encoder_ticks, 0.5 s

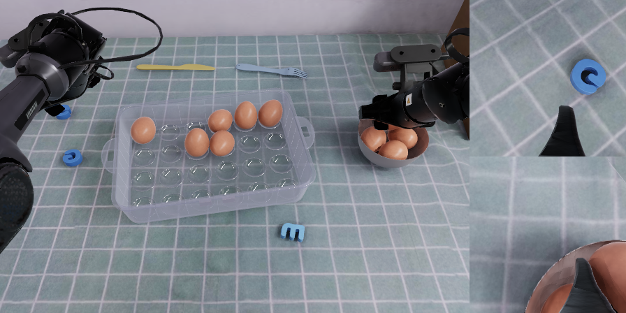R joints 13 114 -79 -19 22 26, 508 -215 57, 59 -2 -81, 2 -100 5, 44. L joints -8 129 -117 39 62 -73, 553 362 71, 38 47 -80, 81 -59 4, 55. Camera 48 48 543, 61 1 -79, 0 -100 -2
2193,3346,1144,1833,2303,2346,44,1960,3517,713,2488,2756,1221,55

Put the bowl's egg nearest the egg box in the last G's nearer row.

2254,3292,1091,1879,2430,2244,38,1960,3517,713,2488,2756,1221,55
